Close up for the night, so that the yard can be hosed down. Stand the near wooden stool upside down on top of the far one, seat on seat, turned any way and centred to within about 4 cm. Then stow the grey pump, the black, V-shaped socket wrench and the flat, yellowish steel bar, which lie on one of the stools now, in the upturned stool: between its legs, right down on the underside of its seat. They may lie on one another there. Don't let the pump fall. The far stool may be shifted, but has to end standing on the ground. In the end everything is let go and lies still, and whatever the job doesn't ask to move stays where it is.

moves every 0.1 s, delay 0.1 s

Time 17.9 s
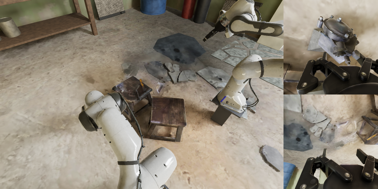C548 R628647525467588535429501430089e721601407 L413778436488596525411478541089e459639347

L508453486
L508456487
L506460489
L504470493
L502479496
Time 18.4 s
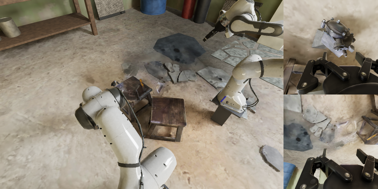C548 R628647525467588535429501430089e721601407 L416768433489596525411479540089e460629344

L500485498
L499489500
L498489502
L498490502
L498492502
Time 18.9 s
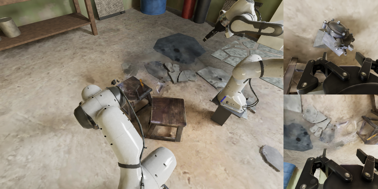C548 R628647525467588535429501430089e721601407 L416765432489596524411479540089e461626343

L499495501
hold
hold
L500502500
L500502500
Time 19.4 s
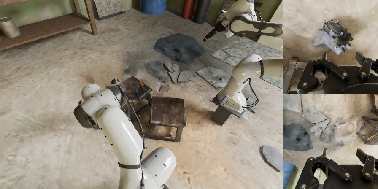C548 R628647525467588535429501430089e721601407 L416763432489596524411479541089e461624342

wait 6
R498500500e500498502
R494498501500497499500e498493507
R486497503500494497500e496486515
R476494505500490496500e492476525
R464492507499487494500e486466537
R453491510499483492500e479458547
R441493511499480490500e470452557
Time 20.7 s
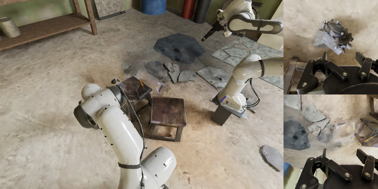C548 R622646525467589532435503424089e720597412 L416763432489596524411479541089e461624342

R429496511499477489500e459449564
R417501510499474488500e448449570
R407507507499472488500e436452573
R397515501498470487500e424458574
R389523494498468487500e414466572
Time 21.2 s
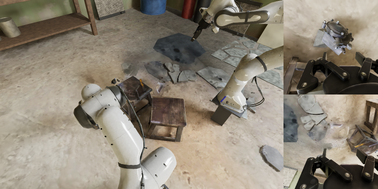C548 R601645525470592524458510410089e710583430 L416763432489597524411480541089e461624342

R383532485498467487500e404476567
R379541476498466487500e396486561
R378550465499465487500e391498552
R380559455499465488500e388509542
R413544468499475492500e417511528
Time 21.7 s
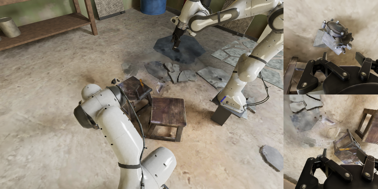C548 R562658516479597513500513401089e680574452 L416763432489596524411479541089e461624342

R418549462498475493500e419519521
R421554454498474493500e420526515
R418563438498470492500e415534507
R419574427498470492500e412542500
R426579425498471492500e414548494
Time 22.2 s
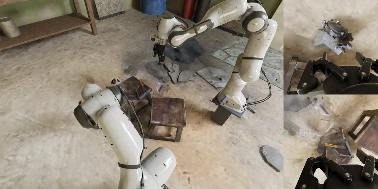C548 R530682494489599505540509409089e648582459 L416763432489596524411479541089e461624342

R437578429498473493500e423551490
R447572436498476494500e433550487
R457563444498479495500e445547486
R466551452498483496500e457541487
R474538463498487497500e468533489
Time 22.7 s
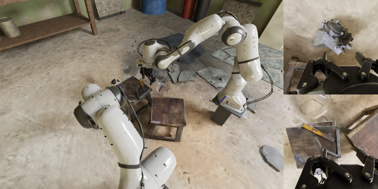C548 R512711466498600501568502426089e623597455 L416763432489596524411479541089e461625342

R481524476498491499500e479523493
R486510487498494500500e488514496
R490501495499497500500
R493497498
R495496498
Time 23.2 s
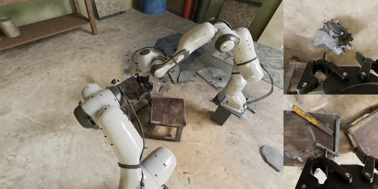C548 R507720458500600501574501433089e616604453 L416763432488596524411479541089e461625342

R497497498
R498498498
R499499498
hold
hold
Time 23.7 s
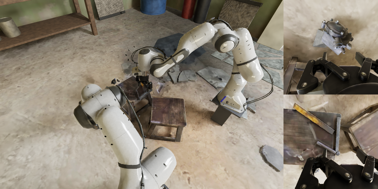C548 R506719458500600500575500434089e616604452 L416763432488596524411479541089e461625342

hold
hold
hold
hold
R501507501499500500460
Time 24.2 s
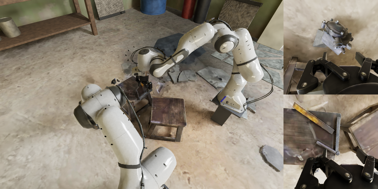C548 R506719458500600500575500434089e615605452 L416763432488596524411479541089e461625342

R501515502499500500460
R501526503499500500461
R500534503500501501471
R498534502500501502481
R497532502500500502490
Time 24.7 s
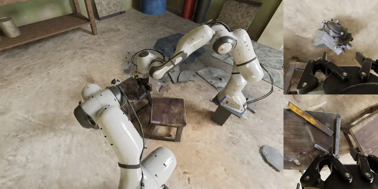C548 R507726458502600500575498434054e614607452 L416763432488596524411479541089e461625342

R497524501
R496518501
R496512501
R495509500
R495507500
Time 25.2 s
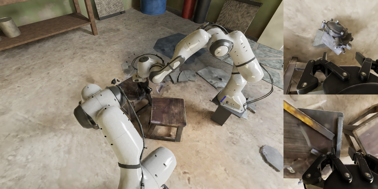C548 R508734458503600500575498434048e611611452 L416763432488596524411479541089e461625342

R495506500
R495505500499500503495
R496504500499500503495
R496503500499501503492
R496502500
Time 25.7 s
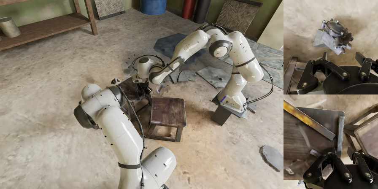C548 R508736458502600500575498434043e610612452 L416763432488596524411479541089e461625342

R497502501500500502492
R497502501500500502495
R498502501500500502492
hold
R501501500500500501493
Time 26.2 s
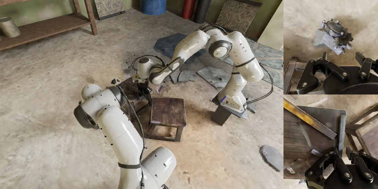C548 R506737459501600500575500433032e610613452 L416763432488596524411479541089e461625342

R502501499
R503501499500500500492
R503501499
R502501500500500499493
hold
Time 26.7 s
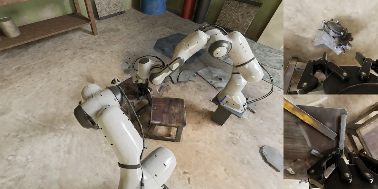C548 R506738458500600499574500433022e610613453 L416763432488596524411479541089e461625342

R501500501500500500494
R501501500
R501501500500500499492
R502502500
R502501499500500499491
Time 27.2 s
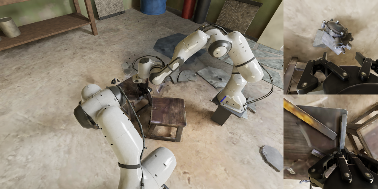C548 R506737459500600499574500433016e610613453 L416763432489596524411479541089e461625342

R502501499500500499492
R502501499500500499492
R502501499
R502501499
R502501499
R502501499
R502501499
R502501499
R502496500
R502491500
R502482500
R501474500
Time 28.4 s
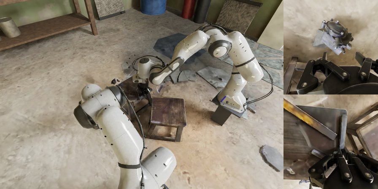C548 R507737458500600499574499433016e610612453 L416763432489596524411479541089e461625342

R499466501
R496459503
R495461504
R495466505
R496475505
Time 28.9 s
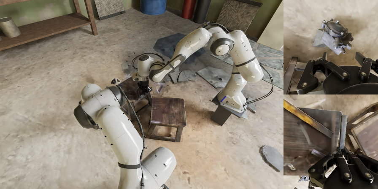C548 R508731457502600498575497433016e612610453 L416763432489596524411479541089e461625342

R496481505
R496485505
R496486505
R496486505
R496486505
R496487505
R498490504
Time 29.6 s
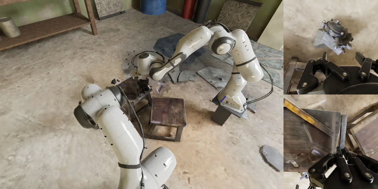C548 R507727458502600498575498433016e613608453 L416763432489596524411479541089e461625342

R499495503
hold
R502502500
R502503500
R501502499
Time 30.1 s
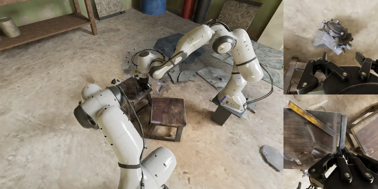C548 R507725459500600499574499433016e614607453 L416763432489596524411479541089e461625342

hold
hold
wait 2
R500499502501503501490
R502499504501506501490
R506498508500512501490
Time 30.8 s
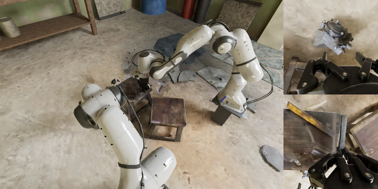C548 R507725459501600499573499432016e614607453 L416763432489596524411479541089e461625342

R509497511500517501490
R513496514500522501490
R515496514499525501490
R516495513498527501490
R516495512498528501490
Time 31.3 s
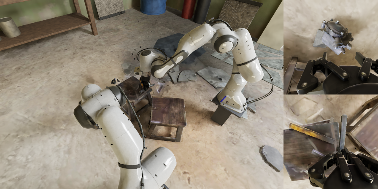C548 R510725464501600502558501419016e616605453 L416763432489596524411479541089e461625342

R516495512498528502490
R516495511498528502490
R516496511497528502490
R517496511497528502490
R516497511498528502490
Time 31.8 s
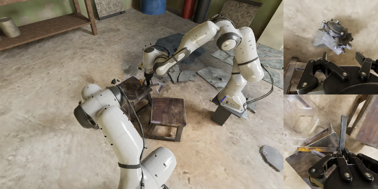C548 R516723471502600502527502404016e619601453 L416763432489596524411479541089e461625342

R516498511498528502490
R515499511498529502490
R515500510498529502490
R515502511498529502490
R515503511498528502490
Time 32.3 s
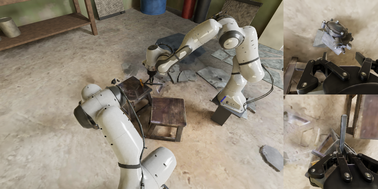C548 R523723478502600502487502401016e622597453 L416763432489596524411479541089e461625342

R514505511498528502490
R514507512498528502490
R514509512498528502490
R513511512498528502490
R513513511498528502490
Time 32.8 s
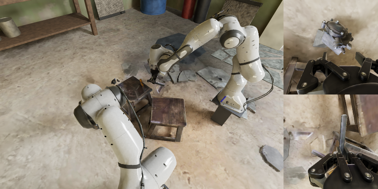C548 R530725485502600502453503412016e624596453 L416763432489596524411479541089e461625342

R512515511498528502490
R512518512498528502490
R511520513499529502490
R511523514499529502490
R510526514500528502490
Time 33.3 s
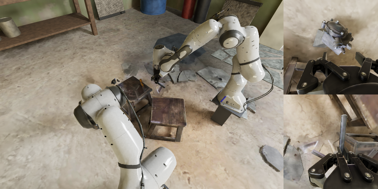C548 R536731491502600500425502434016e623596453 L416763432489596524411479541089e461625342

R509529515500528502490
R508531515500528502490
R508533516500528502490
R507533516500528501490
R507534516500528501490
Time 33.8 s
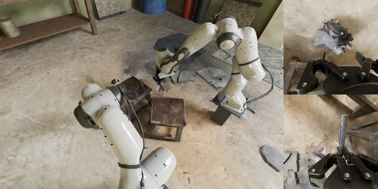C548 R542740496501600500407501464016e621599453 L416763432489596524411479541089e461624342

R507534517500529501490
R507535517500529501490 L504493503500499500474
R507536518500528501490 L509486505500498499474
R506536518500527502490 L517475510500496499477
R506535518500526502490 L524467512501494498487
